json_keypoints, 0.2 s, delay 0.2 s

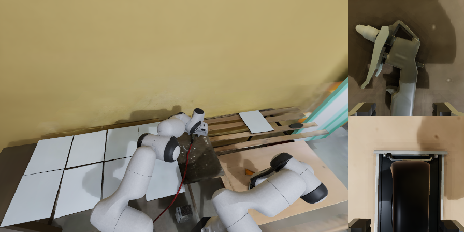R 262 -673 -167, -1 1 -100, 89 -45 -1, 65. L 643 -154 34, 1 0 -100, -22 -98 -1, 55. Camera -110 48 1088, 67 -3 -74, -1 -100 3
{"right": {"points": [262.7, -673.9, -46.7, 224.2, -654.1, -166.3, 299.6, -692.3, -167.1]}, "left": {"points": [641.7, -154.8, 154.0, 634.7, -190.8, 33.8, 651.0, -117.6, 34.3]}}

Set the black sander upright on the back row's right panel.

{"right": {"points": [266.6, -681.7, -65.7, 229.2, -663.1, -185.8, 304.2, -701.2, -185.6]}, "left": {"points": [590.0, -93.5, 229.8, 582.5, -130.5, 109.8, 597.4, -56.3, 109.8]}}
